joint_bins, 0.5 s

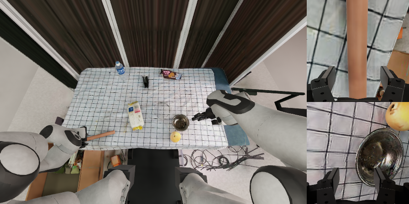R joints -6 5 -9 -143 34 130 85, 411 -284 109, -9 46 -89, -12 88 46, 47. L joints 27 9 15 -161 -13 170 82, 257 510 28, 0 0 -100, -95 -30 0, 60. Camera 192 0 874, 41 3 -91, 4 -100 -2

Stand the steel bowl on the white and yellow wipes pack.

133 150 137 127 151 149 115 140 121 61 154 125 203 68 75 179
